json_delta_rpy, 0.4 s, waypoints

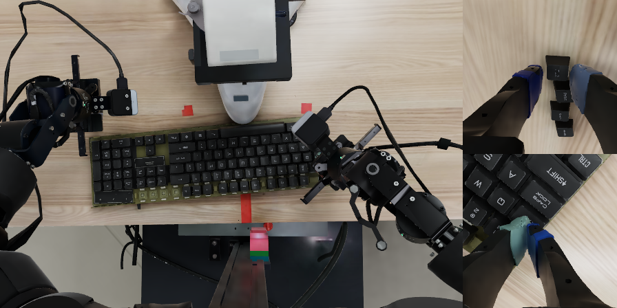R 198 -134 39, 20 17 -96, 70 -71 2, 0. L 296 273 17, 13 0 -99, -99 -3 -13, 21. Camera 147 -7 853, 7 4 -100, -1 -100 -4

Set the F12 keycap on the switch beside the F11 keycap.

{"right": {"position": {"x": -0.2, "y": 0.0, "z": -0.2}, "rotation": {"roll": -0.1, "pitch": 0.1, "yaw": 0.2}}, "left": {"position": {"x": 0.0, "y": 2.0, "z": 6.0}, "rotation": {"roll": 0.2, "pitch": -0.2, "yaw": 0.3}, "grip": 0.11}}
